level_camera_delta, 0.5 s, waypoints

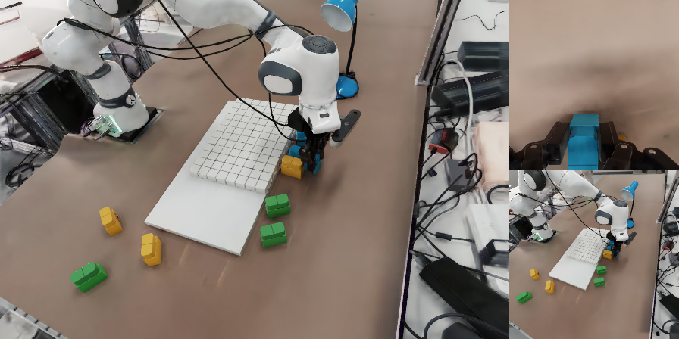R 96 678 598, 1 100 -1, -59 0 -81, 30. Camera 722, -9 75 65, 99 12 0

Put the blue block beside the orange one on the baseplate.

R479416539500495501470
